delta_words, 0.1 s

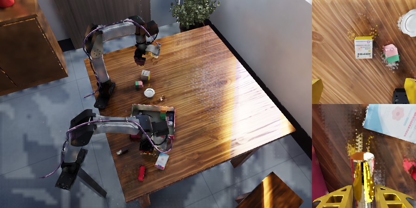R -44 1019 397, 4 100 -1, -11 -1 -99, 21. L -74 911 908, 9 100 -3, -24 0 -97, 93. Camera 1084, -1 84 54, 100 1 0

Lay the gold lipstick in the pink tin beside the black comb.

R left 9 up 36 away 30 tipaway 1 ccw 14 tipright 1 close 6 L right 0 open 1
